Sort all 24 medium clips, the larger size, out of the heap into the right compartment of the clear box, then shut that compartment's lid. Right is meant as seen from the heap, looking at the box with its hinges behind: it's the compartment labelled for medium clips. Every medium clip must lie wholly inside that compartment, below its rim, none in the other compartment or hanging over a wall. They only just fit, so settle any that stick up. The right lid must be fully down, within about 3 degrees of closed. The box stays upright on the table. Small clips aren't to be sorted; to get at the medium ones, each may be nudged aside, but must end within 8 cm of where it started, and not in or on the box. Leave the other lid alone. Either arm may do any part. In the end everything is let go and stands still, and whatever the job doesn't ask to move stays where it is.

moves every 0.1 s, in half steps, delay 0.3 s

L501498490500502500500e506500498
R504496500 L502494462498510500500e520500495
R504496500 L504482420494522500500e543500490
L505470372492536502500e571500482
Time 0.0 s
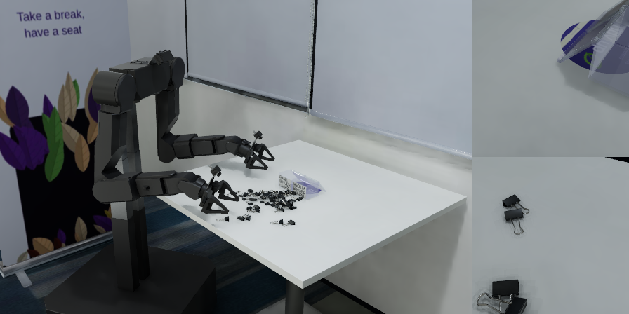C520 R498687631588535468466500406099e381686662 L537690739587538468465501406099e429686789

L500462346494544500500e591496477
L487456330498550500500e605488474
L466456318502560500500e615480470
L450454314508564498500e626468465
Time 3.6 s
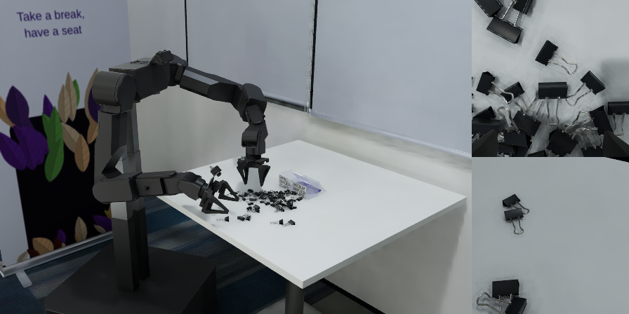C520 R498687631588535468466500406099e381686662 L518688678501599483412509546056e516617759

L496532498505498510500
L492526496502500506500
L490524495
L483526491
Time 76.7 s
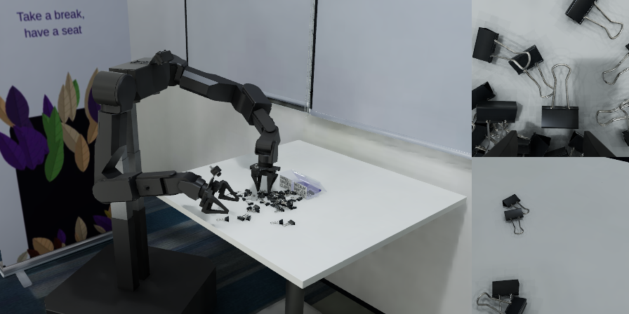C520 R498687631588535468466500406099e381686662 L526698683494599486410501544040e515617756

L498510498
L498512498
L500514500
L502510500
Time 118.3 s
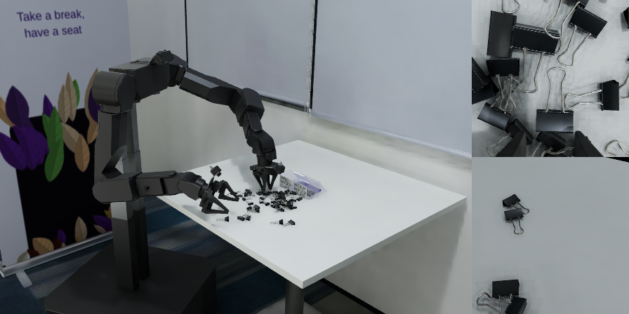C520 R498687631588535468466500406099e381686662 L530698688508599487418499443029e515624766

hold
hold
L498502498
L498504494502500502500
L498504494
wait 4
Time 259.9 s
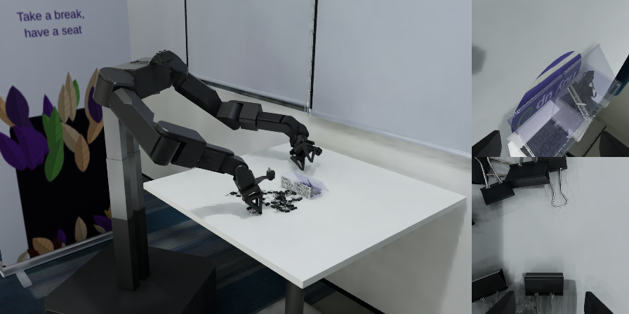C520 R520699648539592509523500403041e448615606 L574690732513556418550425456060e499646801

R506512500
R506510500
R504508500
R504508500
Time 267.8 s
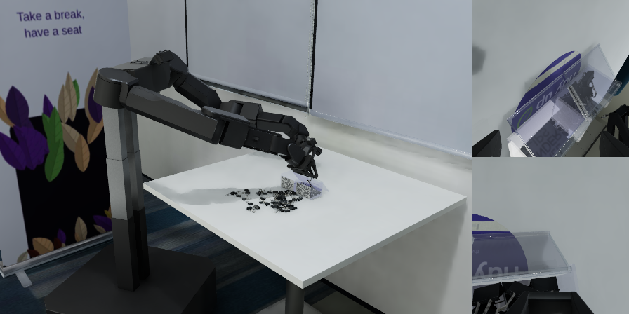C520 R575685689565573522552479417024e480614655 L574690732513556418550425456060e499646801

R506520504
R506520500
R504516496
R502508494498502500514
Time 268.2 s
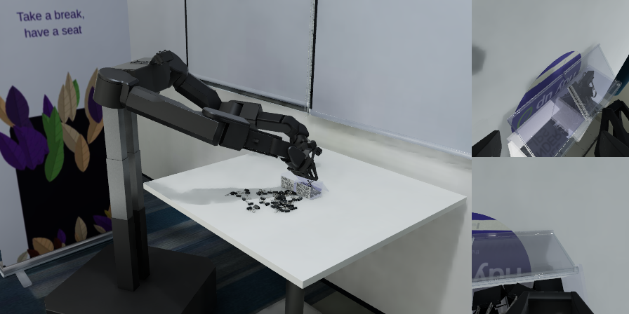C520 R576687690565572523552480417024e480616657 L574690732513556418550425456060e499646801

R500504494498500500505
hold
R498502498
R498496494
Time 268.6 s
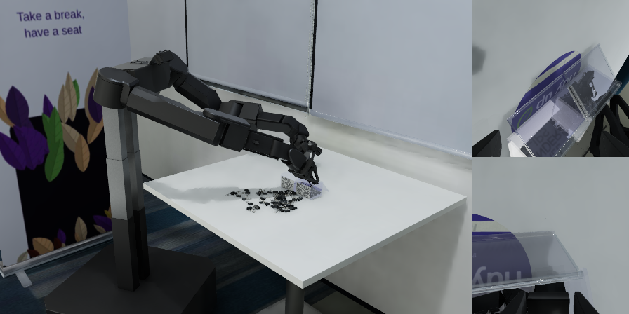C520 R577689690565572523551480416032e480617660 L574690732513556418550425456060e499646801

R494490492
R489476491
R485470481
R469456476500500502500
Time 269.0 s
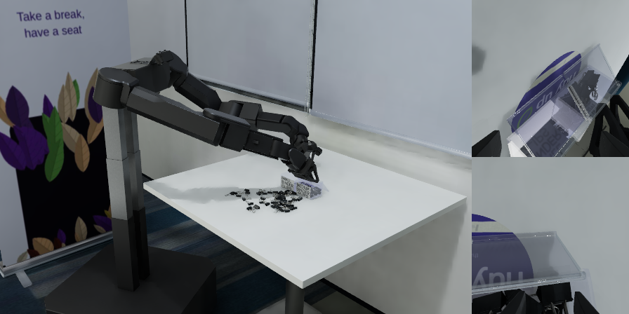C520 R576689691565573523552480417028e480617657 L574690732513556418550425456060e499646801

R453446477
R456454492504496502500e472484419
R448480493504498508507
R441492491507502510507
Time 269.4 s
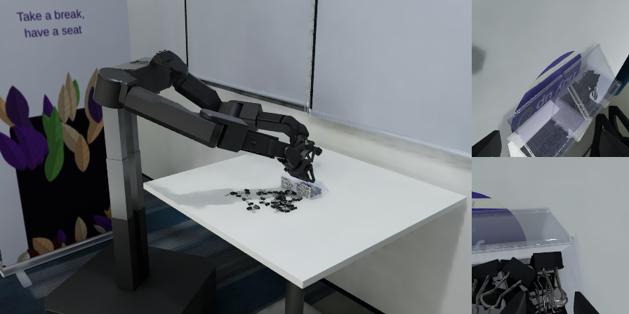C520 R570685684564574520550480416028e477615647 L574690732513556418550425456060e499646801

R431502488505500512500
R432506470505502512500
R428508472505504514500
R431508478505504514500
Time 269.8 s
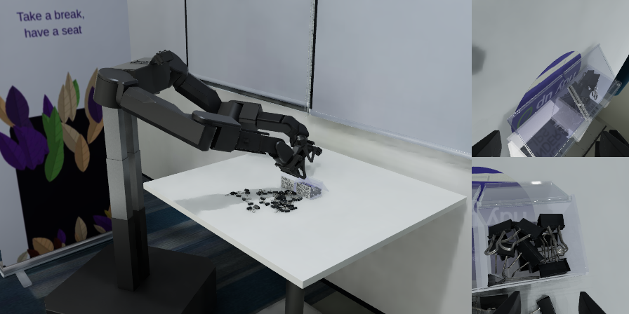C520 R561682681560577520550483415034e472613634 L574690732513556418550425456060e499646801

R431506482505502512500
R429506478503502510500
R428506474503502512500
R426510472503502512500
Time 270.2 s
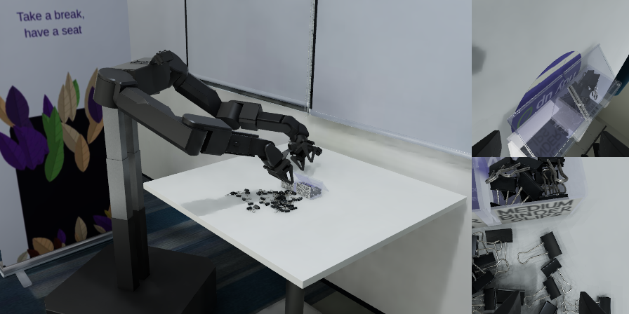C520 R547684674553583518547489412034e464613622 L574690732513556418550425456060e499646801

R428508474503504512500
R429510476503504512500
R431512476503502512500
R435512478503502512500
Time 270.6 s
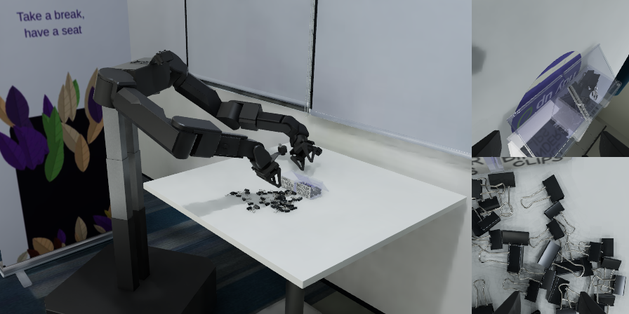C520 R535685667548586517544493411034e457613614 L574690732513556418550425456060e499646801

R443510477501502510500
R451508485500502508500
R466508492502500506500
R472514496502500506500
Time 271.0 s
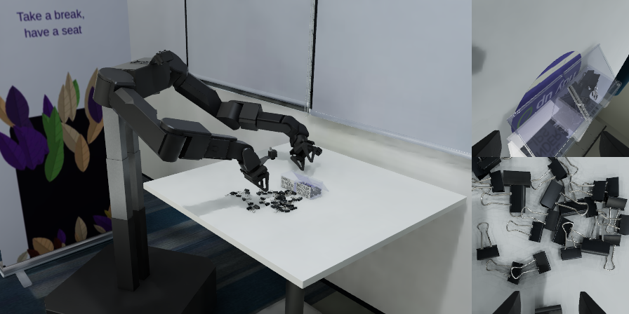C520 R524686662543589516542496409034e450612608 L574690732513556418550425456060e499646801

R475518491500502506500
R476518493
R477516491
R479514491500502506500
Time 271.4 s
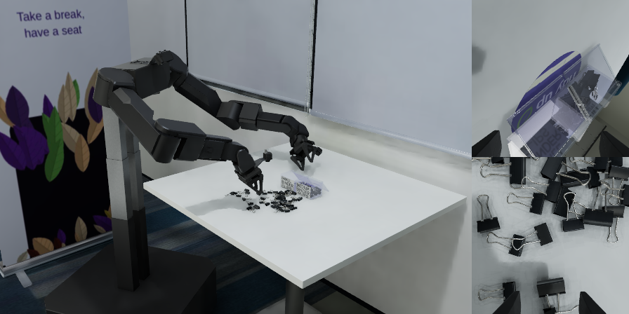C520 R520687660541590517542498409034e448612605 L574690732513556418550425456060e499646801

R481516491
R482514493
R482514493
R486508493
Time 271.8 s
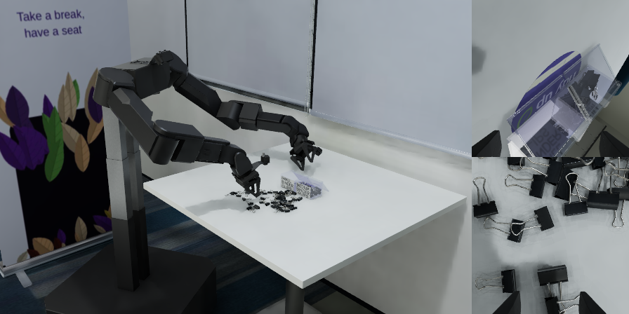C520 R517690659539590516541499409034e446613605 L574690732513556418550425456060e499646801

R492504496
R494504498
R494502498
R492504498
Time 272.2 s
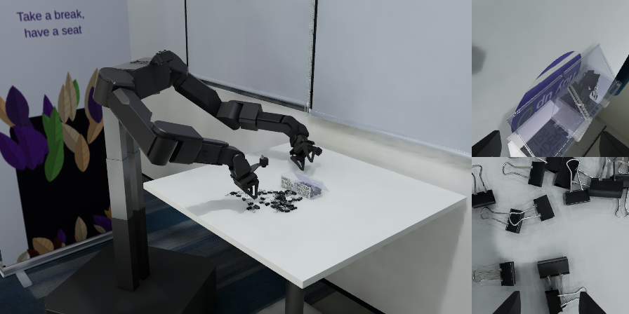C520 R516691659538591516541499409034e446614604 L574690732513556418550425456060e499646801

R494502498
R496502498
hold
hold
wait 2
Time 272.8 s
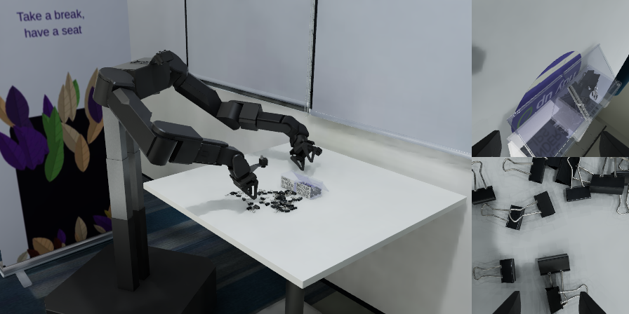C520 R515691658538591516541499409034e445614604 L574690732513556418550425456060e499646801

R502510498500490502509
R506520496500480502509
R515526481496480500505
R521524479496480500500
R521522489498490500500
R526520497
R522516507
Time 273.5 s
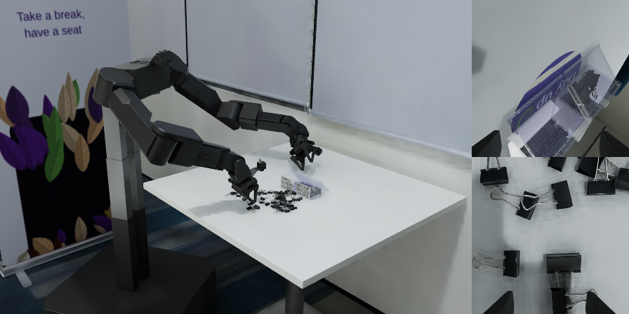C520 R514696658533592523554502416043e446614604 L574690732513556418550425456060e499646801

R515518509
R508512506
R506504504
R508500502
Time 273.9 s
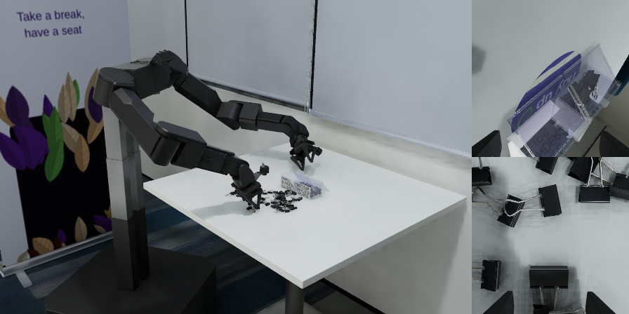C520 R517699658533592523556501417043e448615606 L574690732513556418550425456060e499646801

R508498502
R508500502
R506498504
R504498504
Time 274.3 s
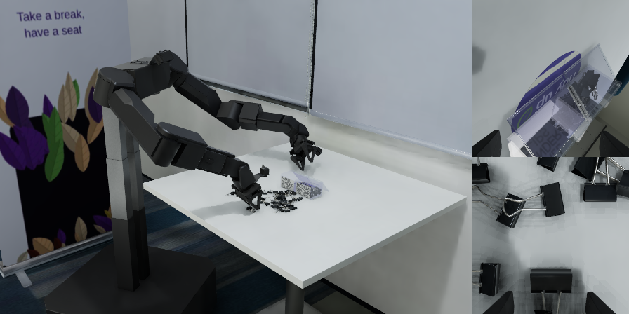C520 R517700658533592523556501417043e448615607 L574690732513556418550425456060e499646801

hold
R504502502
R506506502
R506510504
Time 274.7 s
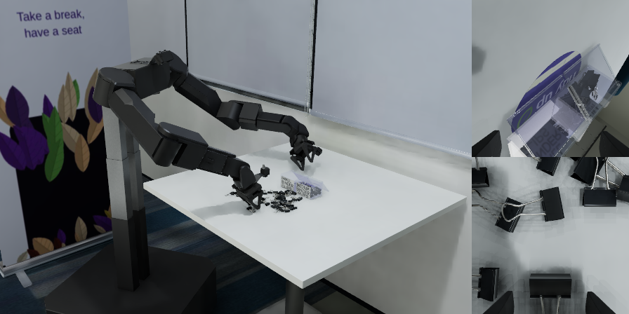C520 R517701658533592523556501417043e449616607 L574690732513556418550425456060e499646801

R502512502
R498514502
R498514502
R498510502
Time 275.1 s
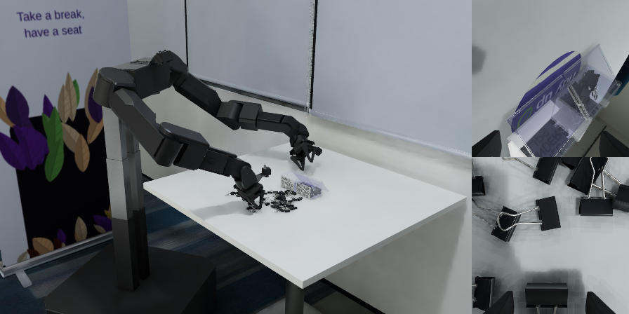C520 R519701659534591523556500417043e450616608 L574690732513556418550425456060e499646801

R498506502
R496506500500500500477
R496504500500500500477
R494504500500500502489
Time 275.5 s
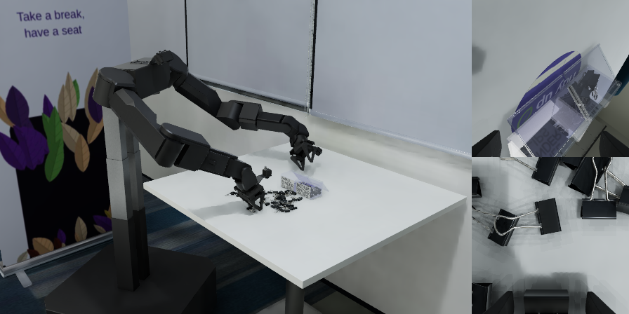C520 R519702659533592523556500417043e450617609 L574690732513556418550425456060e499646801

R496504500
R496504500
R496504500
R496504500500500500506
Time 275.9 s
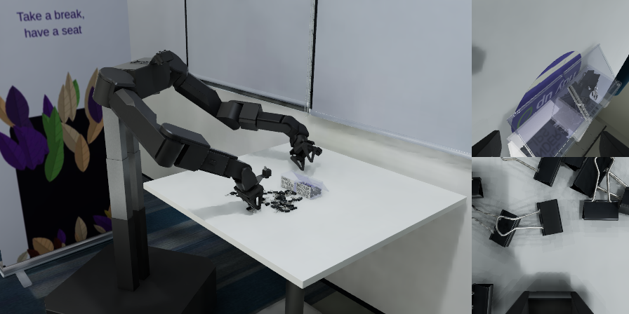C520 R519702659534591523556500417023e450617609 L574690732513556418550425456060e499646801

R496504500
R496504500
R496504498
R496504498
R502498504507500490500
R508492508517500475500
R508486508519500473500
R510484503519502477500
R521482511515502481500
R525484513511500483500
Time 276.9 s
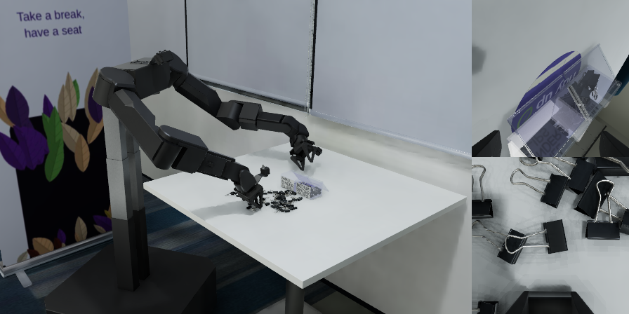C520 R521702661544585530557499418024e448619608 L574690732513556418550425456060e499646801

R533458514501502486500
R541434514493506490500
R544404532491502488500
R552382543489498487500
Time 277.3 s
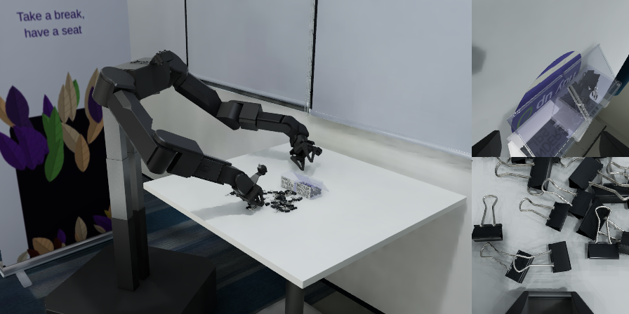C520 R523701663554576536556500417024e446621606 L574690732513556418550425456060e499646801

R540410532495496486500
R523450519501496490500
R506482504
R504488502
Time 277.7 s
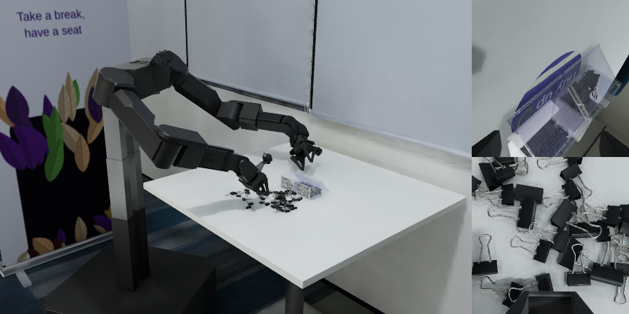C520 R530686667558576528553491416024e449617607 L574690732513556418550425456060e499646801

R504486502
R504486504
R504490502
R504492502
R504492500
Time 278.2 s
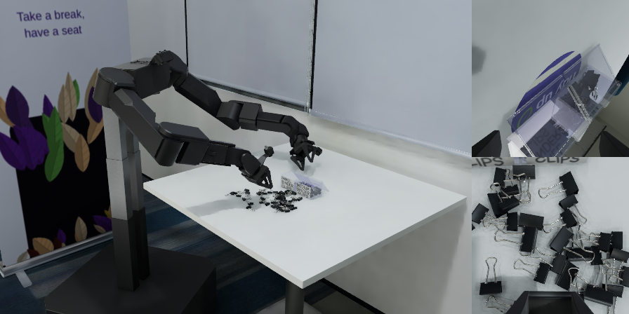C520 R531685667559575529553491416024e450615608 L574690732513556418550425456060e499646801

R504494500
R502496500
R518496507494486494500
R537494514489474491500
R556490505485474489500
R558490503483472489500
R554496501483474489500
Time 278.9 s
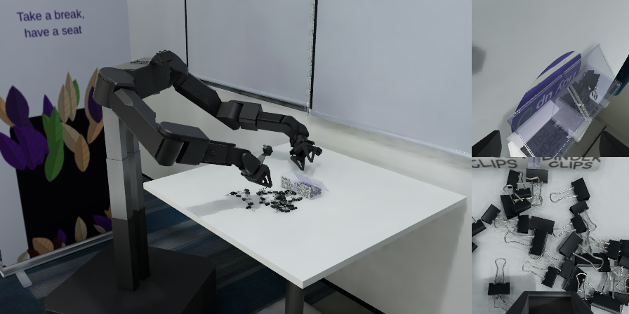C520 R531685670558574533560489421024e451615609 L574690732513556418550425456060e499646801

R556498499483474487500
R554498501483474487500
R556496499483476485500
R554494501485474485500
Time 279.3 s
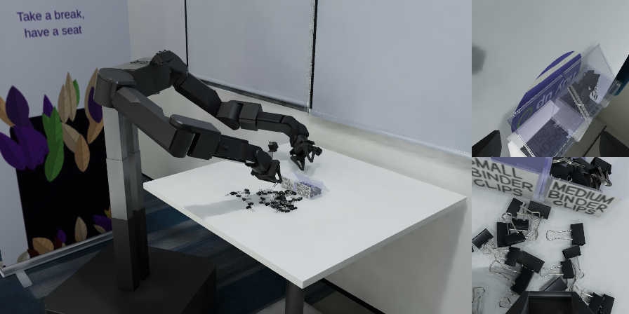C520 R541683674556572541577475441024e459610616 L574690732513556418550425456060e499646801

R554496501485474487500
R556494499485476485500
R558492499485476483500
R554494499485478483500
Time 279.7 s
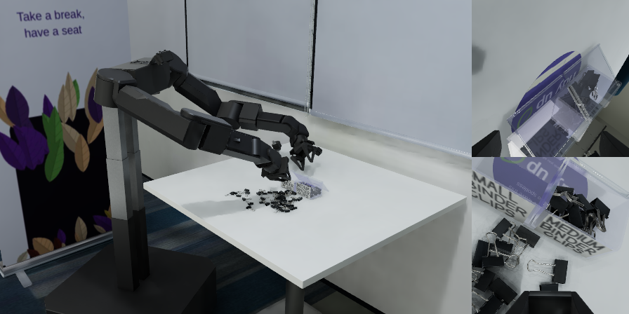C520 R550682678553570548584462462024e467607625 L574690732513556418550425456060e499646801

R550494497485482485500
R538494496489486489500
R532498494492492492500
R526504493494496494500
